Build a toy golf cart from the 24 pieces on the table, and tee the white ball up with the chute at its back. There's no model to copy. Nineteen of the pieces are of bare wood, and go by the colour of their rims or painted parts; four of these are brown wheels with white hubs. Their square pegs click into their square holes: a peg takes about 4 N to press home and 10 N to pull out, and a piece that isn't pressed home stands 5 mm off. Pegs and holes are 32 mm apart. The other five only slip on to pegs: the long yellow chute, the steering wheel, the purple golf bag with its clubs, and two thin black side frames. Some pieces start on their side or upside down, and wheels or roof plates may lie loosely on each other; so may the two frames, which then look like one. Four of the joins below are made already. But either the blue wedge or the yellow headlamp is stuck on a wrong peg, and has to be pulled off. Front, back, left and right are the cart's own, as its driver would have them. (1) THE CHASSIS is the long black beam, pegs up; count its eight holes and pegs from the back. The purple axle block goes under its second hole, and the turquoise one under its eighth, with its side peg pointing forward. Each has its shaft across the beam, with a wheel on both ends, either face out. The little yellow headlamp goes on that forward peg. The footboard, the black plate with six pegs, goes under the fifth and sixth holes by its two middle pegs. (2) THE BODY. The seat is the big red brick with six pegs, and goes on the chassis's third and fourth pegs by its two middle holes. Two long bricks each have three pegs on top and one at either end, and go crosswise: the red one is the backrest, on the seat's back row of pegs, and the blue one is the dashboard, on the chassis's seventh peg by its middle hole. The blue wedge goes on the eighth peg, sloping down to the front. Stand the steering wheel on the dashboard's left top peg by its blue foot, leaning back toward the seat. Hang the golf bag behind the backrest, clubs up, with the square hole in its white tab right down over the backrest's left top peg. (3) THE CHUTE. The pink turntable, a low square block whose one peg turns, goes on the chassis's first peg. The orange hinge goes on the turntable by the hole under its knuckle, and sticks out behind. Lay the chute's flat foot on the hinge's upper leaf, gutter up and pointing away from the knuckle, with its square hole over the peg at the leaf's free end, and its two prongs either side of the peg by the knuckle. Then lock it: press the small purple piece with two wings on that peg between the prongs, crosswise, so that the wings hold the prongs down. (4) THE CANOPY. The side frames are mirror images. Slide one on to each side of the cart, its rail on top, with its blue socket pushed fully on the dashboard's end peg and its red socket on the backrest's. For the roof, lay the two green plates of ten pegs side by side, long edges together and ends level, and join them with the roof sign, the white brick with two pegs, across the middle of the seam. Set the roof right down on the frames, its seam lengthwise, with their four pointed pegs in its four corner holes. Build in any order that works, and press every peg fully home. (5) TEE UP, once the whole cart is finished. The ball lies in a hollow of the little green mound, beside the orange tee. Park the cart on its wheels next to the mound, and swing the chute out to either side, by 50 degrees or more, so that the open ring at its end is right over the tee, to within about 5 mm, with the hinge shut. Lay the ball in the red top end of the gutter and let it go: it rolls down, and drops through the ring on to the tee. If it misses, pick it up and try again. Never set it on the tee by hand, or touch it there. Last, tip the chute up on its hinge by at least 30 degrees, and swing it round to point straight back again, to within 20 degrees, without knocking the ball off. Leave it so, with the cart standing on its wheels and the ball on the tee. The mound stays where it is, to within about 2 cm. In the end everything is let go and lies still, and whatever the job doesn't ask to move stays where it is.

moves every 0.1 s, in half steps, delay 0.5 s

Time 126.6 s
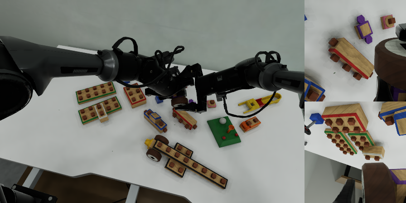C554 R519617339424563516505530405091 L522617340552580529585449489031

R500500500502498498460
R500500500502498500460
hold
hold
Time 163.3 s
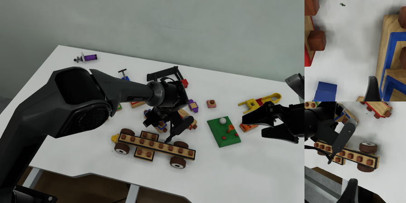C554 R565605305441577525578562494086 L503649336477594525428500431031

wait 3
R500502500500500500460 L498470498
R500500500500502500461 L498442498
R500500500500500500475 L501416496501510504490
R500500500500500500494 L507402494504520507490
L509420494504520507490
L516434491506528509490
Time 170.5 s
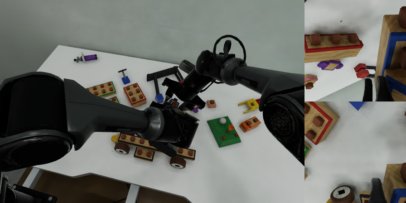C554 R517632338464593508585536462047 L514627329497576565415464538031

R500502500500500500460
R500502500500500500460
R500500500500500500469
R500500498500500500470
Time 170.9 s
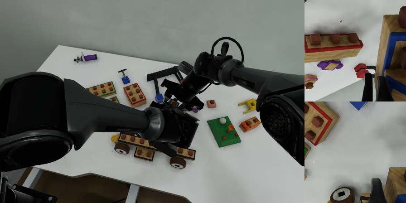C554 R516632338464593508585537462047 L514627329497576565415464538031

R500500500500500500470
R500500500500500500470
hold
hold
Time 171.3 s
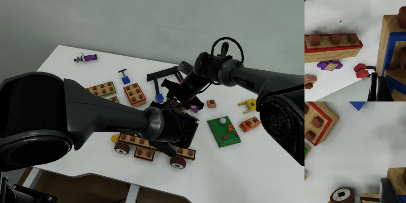C554 R516632338464593508585537462031 L514627329497576565415464538031

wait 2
R502512500 L514482499501502496490
R506522499499500496490 L526466497504506491490
R508536500 L538448498503508485490
R510548500499502494490 L551434498502512481490
R510548500499502494490 L551434498502512481490
R515558501498502492490 L550436496511508482490
R516568501498502490490 L551436492521506483490
R516570501498502490490 L549436492517506482490
R513560493494500491490 L545444499509508482490
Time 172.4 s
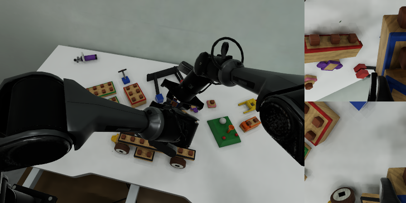C554 R516632338463593508585537462031 L514627329496576565415463538031

R500520498497498496490 L508478500497500496490
R492504500498498500490 L496484501496496501490
R489496504500498502490 L485494497495492505490
R487490507501498504490 L478500494495490507490
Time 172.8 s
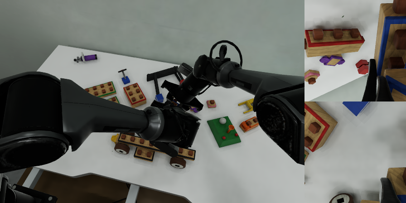C554 R518640339466594508585534460031 L520621327504573569415466540031

R487490509 L476502495494490509490
R487488509501498504490 L474502495494490509490
R489490506499498504490 L478500492494490509490
R492494500 L483500495495492505490
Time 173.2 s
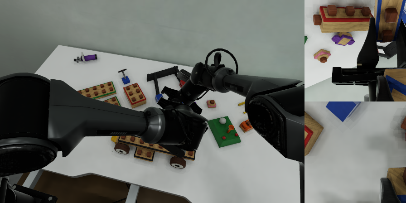C554 R517642340467594508586534461031 L521618327505573568415467542031

R495496497 L489500498496492503490
R499498496 L494500499498494500490
R499496496 L494502499
R499496496 L494502499
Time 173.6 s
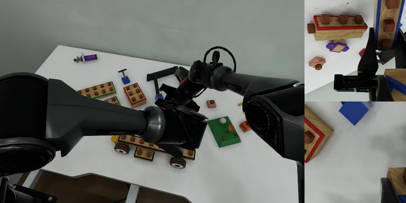C554 R515641342464593510585537462031 L518618326499575566416464540031

R499496494 L494502499
R501498496 L494502499
hold
hold
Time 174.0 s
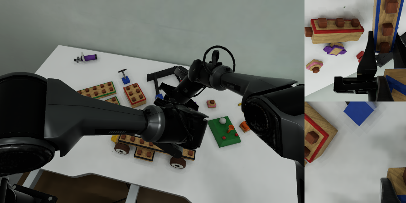C554 R514641342464593510585537462031 L517618326499575566416464540031

hold
hold
hold
R515480515 L490496473
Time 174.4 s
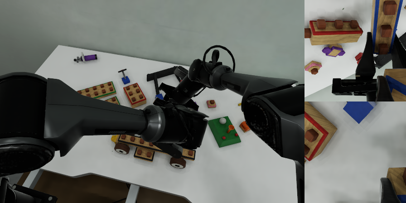C554 R514641342464593508585536462031 L517618325497575566415463539031

R531462530 L481490445
R528466527 L481492449
R534454517502500498490 L482496463497492496490
R534440505502500498490 L481500477494484491490
R531428502 L478502482494480489490
R539424490506498501490 L479504486494478489490
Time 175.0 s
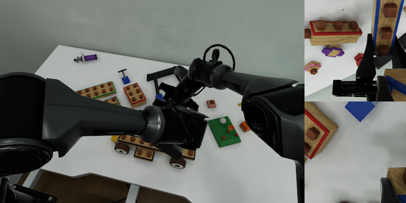C554 R514638343463592508585537462031 L516617322497575566415464538031

R548428476509496502490 L482504489493476487490
R554438464509496502490 L482506493493474485490
R556450456509494504490 L481506496493472485490
R557456451510494508490 L479506498493472485490
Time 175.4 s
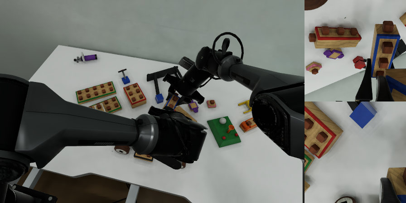C554 R518630345462592507585538463031 L513616318496577564411468532031

R559462449512494508490 L478506500493470485490
R561466451514496507490 L478506500493470485490
R563470450516496507490 L478506500493470487490
R563474450516496507490 L478506500493470487490
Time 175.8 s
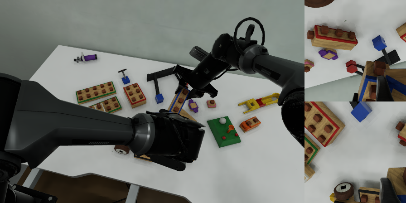C554 R527617339459591511585542468031 L512616316494580560404479519031

R565478450516494507490 L480506500493470487490
R565480448514494507490 L480506500493470485490
R565482448514494507490 L480506500493470487490
R564486444514494509490 L482506500495470487490
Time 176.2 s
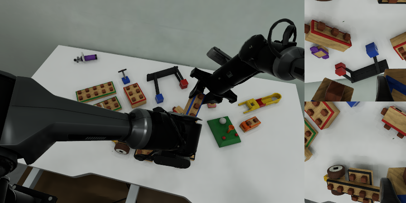C554 R537611329454588514584548474031 L509617316491582556401488503031

R563488438512492510490 L481506498495470487490
R561490439512492510490 L481506498493470487490
R561492437512492510490 L480506500493468487490
R561494437512492510490 L478508500493468487490
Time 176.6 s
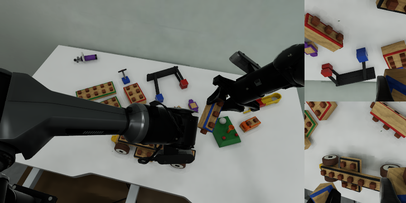C554 R546608322450585519583553480031 L507617316489584553401495489031

R559496437510492510490 L480506500493468487490
R536498456507494507490 L479506498493464487490
R515500474503496504490 L477508497493458485490
R502500487 L475508499492454483490
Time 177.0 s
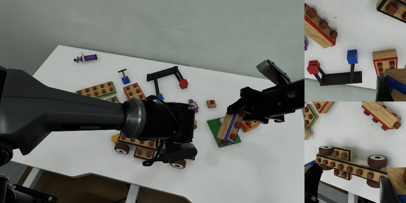C554 R557605313445580524580558488031 L505617316488587549404502473031

R496500491 L475508499492452481490
R496502491 L475508499492452483490
R496502493 L475508497491452486490
R497502495 L475508497491452486490
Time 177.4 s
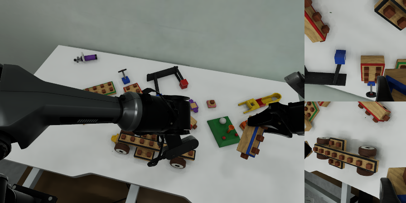C554 R565605306442577526579561494031 L503618316485589543412508454031

L475508497493452485490
L477508499493452485490
L477510497493452487490
L477510497491450487490
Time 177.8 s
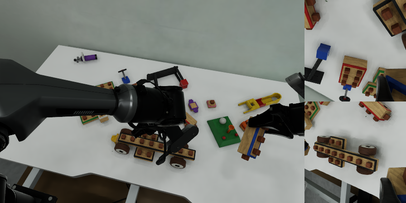C554 R565605306441577526578562494031 L499619316484592536428514432031

L477510497491450487490
L477510497492450489490
L477510497492450489490
L477510497492450491490
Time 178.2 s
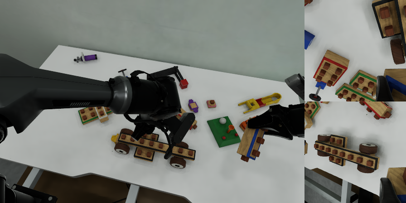C554 R564605305441577525578562494031 L496620316483595527453516413031

L477510497492450491490
L477510497492450491490
L476510495492450491490
L476510495493450493490
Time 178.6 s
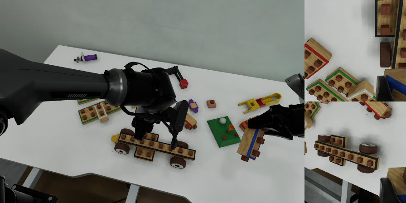C554 R565605305441577525578562494031 L493621316482597518480515403031

L479510496493450493490
L479510496491450494490
L479512496491450496490
L479512496491448496490
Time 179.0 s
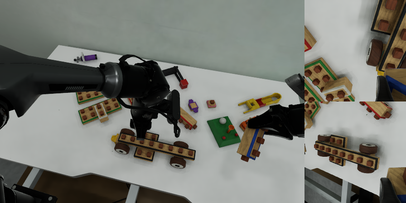C554 R565605305441577526578562494031 L490622316483598511505512401031

L478512494491448498490
L478514494489450498490
L478516494489450498490
L478518494490450500490
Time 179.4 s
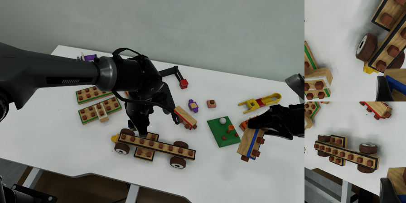C554 R565605305441577526578562494031 L487623316485599501536507407031

L478520494488448500490
L478522494488450502490
L478526492486450503490
L478528492487450505490
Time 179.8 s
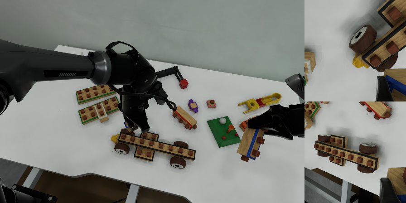C554 R565605305441577526578562494031 L484623316487599494558503419031

L478528492485450505490
L478530492483450508490
L478534492483450508490
L484540491485462507490
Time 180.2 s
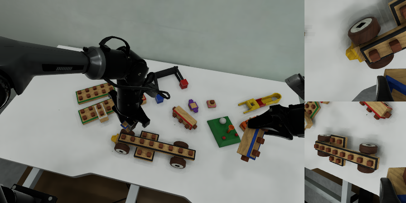C554 R565605305441577526578562494031 L482625316490599487578499438031

L488540492489476506490
L493540493493486506490
L495536495495490503490
L496532499496492503490
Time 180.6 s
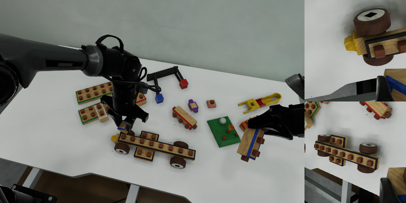C554 R565605305441577526578562494031 L479628316493597477593498462031

L496530499496492503490
L496530499496492503490
L498528498498492500490
L498524498498494500490
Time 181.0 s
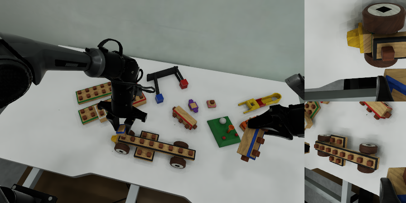C554 R565605305441577526578562494031 L478633315492596472596499472031

L498518498
L496516499
L498514498
L498512498
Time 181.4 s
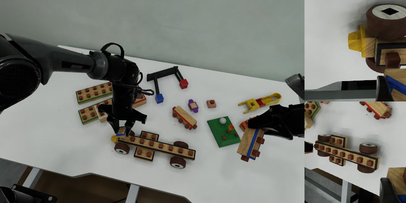C554 R565605305441577526578562494031 L477636315492595470597500475031

L498512498
L498512498
L498510498
L498506498
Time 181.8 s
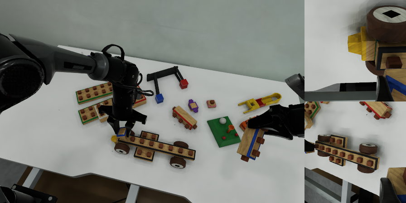C554 R565605305441577526578562494031 L477637315492595470597500476031

hold
hold
hold
L498502500498498500490
hold
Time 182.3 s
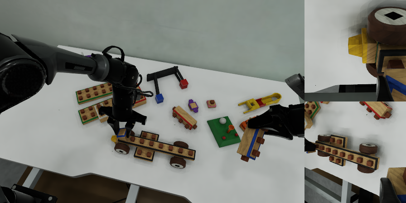C554 R565605305441577526578562494031 L477638315493595469597500477031

L500504502
L502506502
L502504502
L503502504
L503500505
L503498505
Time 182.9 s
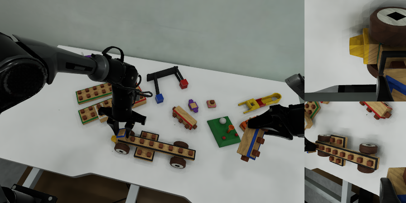C554 R565605305441577526578562494031 L476639314493595468597500478031

L503498505
L503498505
L503498505
L503498504
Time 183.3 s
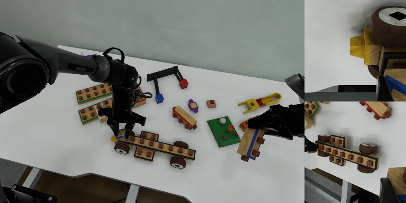C554 R565605305441577526578562494031 L476640314492594468597500478031

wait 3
L500504500
L500506498
L500510498
L500512498
L500510498
L498508498
L498504498
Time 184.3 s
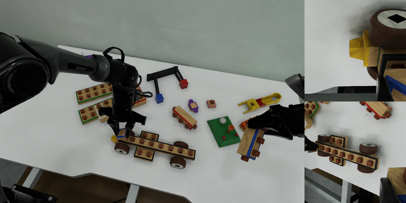C554 R565605305441577526578562494031 L477640315493595468598500478031

L498504498
L498504498
hold
hold
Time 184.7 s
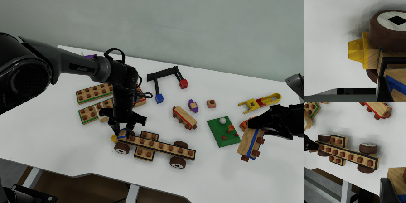C554 R565605305441577526578562494031 L477641315493595468598500478031

hold
hold
L497510496496502501490
L495520497495502503490
L495520497495502503490
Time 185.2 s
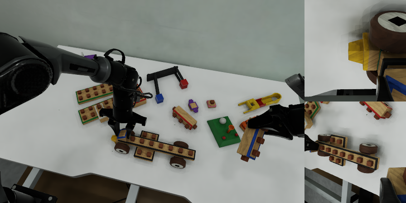C554 R565605305441577526578562494031 L477641315493595469598500478031

L493520495495502503490
L493520495
L493516495
L493516495
L497504496
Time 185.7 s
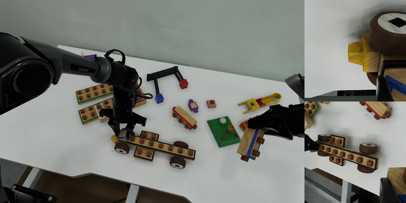C554 R565605305441577526578562494031 L477643315493594467597500477031

L500492498498500502490
L500494500
L500496500
L500496500
L500496500
L500496500
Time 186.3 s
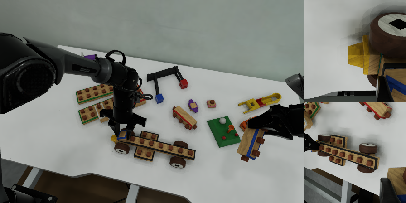C554 R565605305441577526578562494031 L477643315493594467597500477031

L498496500
L498496500
hold
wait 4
L500498500500500498514
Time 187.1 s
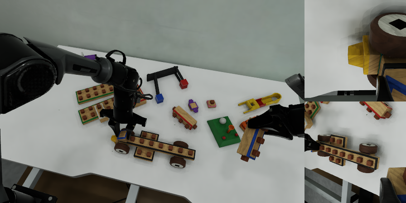C554 R565605305441577526578562494031 L477643315492594467597500478031

L500498500502500498507
hold
hold
hold
hold
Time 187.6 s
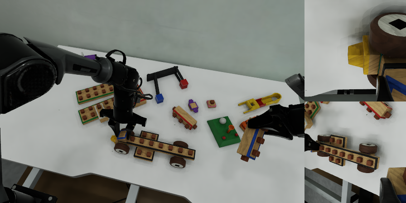C554 R565605305441577526578562494031 L477642315492594466597500478032

hold
hold
hold
hold
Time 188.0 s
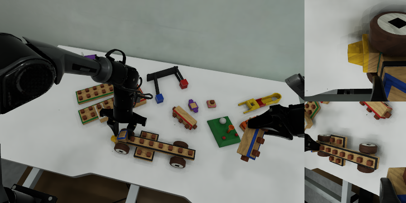C554 R565605305441577526578562494031 L477642315492594466597500478038

hold
hold
R492500500503490495490 L502474510
R484502499504480491490 L504448518
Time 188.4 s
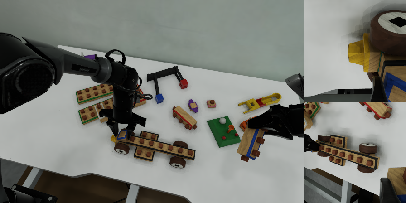C554 R565605305441577526578562494031 L477642315493594467597500477038

R475502499507472486490 L500424520503498495500
R473502499509466482490 L496412519506496491500
R476502503511466482490 L493416514506494489500
R475502505512462479490 L481422516504488481500
R471502506514458479490 L471424516503480473500
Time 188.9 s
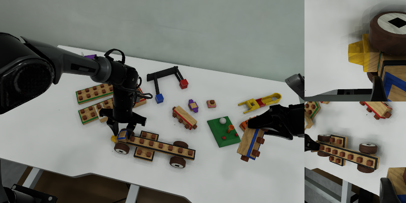C554 R563605305441577524579561497031 L477638316494594467598499478038

R481502508511468483490 L477450509500484480500
R481502508512468481490 L475460507498482478500
R475504507514462481490 L469460508497478474500
R467506507516454478490 L460458514498472470500
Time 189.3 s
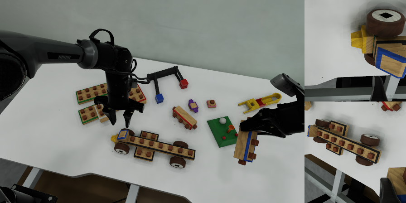C554 R558605304443581515582555514031 L475624320503596473598492482038

R465506507516452478490 L457458521499470467500
R467506509516452478490 L460464523501470467500
R467508509516452478490 L460468523503468467500
R465510509516452478490 L460470523506468468500
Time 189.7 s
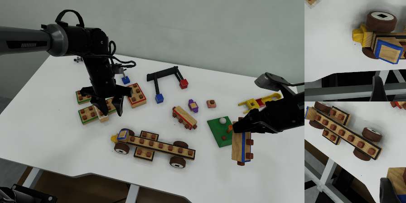C554 R554606304447584510582549530031 L470617323517595474598481492038

R465510509518452478490 L459472527508468468500
R464510512518452480490 L459474529510468469500
R464510512518452480490 L457476531510466469500
R464510512516452480490 L455478532512466471500
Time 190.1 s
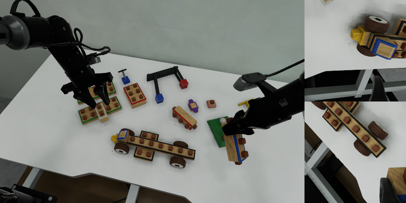C554 R548606303453588503575538554031 L462611326537591480593464510038

R464510512518452480490 L455480532513466473500
R462510514519450482490 L472484522511478482500
R460510514519450482490 L491490514506488489500
R460510514519450484490 L502494508503496493500
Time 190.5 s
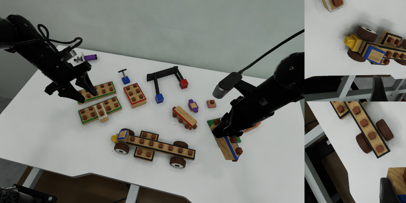C554 R540607303463593498559525577031 L452607331556583495580447527038

R460510514519450484490 L505496505
R458510515519450484490 L507496503
R456510515519450484490 L507498503
R456510515521452483490 L504498501
